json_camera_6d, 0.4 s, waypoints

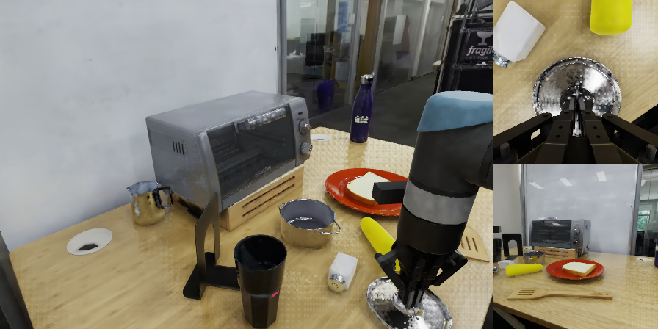R 252 199 455, 3 91 41, 100 -5 5, 3. Camera 423, -2 -91 -41
{"arm": {"position": [0.252, 0.199, 0.455], "rotation": [-0.069, -0.412, 0.909, 0.997, -0.055, 0.051], "gripper": 0.003}}

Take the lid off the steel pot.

{"arm": {"position": [0.252, 0.211, 0.460], "rotation": [-0.069, -0.411, 0.909, 0.997, -0.056, 0.050], "gripper": 0.000}}
